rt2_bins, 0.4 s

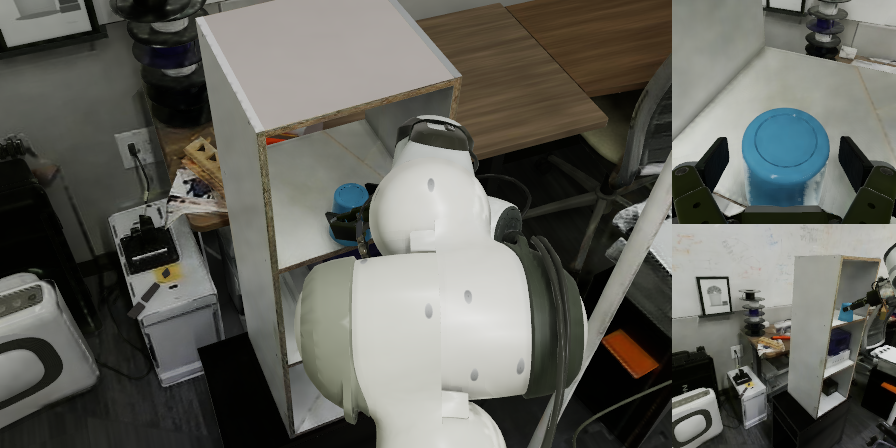R 626 -139 59, 79 35 -51, 42 -91 1, 88. Camera -146 148 942, 62 -22 -75, -33 -94 0

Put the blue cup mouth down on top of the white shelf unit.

0 128 128 128 128 128 128 0
